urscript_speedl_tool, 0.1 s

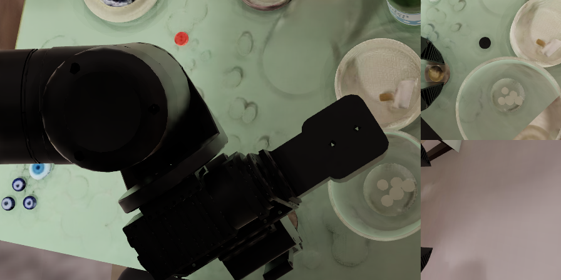R 233 692 243, -1 59 81, 100 -2 3, 94. L -161 839 25, 0 100 0, 51 0 -86, 24. Camera 859, -25 96 11, 97 25 0

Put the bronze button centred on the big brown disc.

speedl(in_tool([0.000, 0.000, 0.000, 0.00, 0.00, 0.00]), a=5) # right
rq_move(0) # right
speedl(in_tool([0.003, -0.003, -0.029, 0.00, 0.00, 0.00]), a=5) # left
rq_move(157) # left
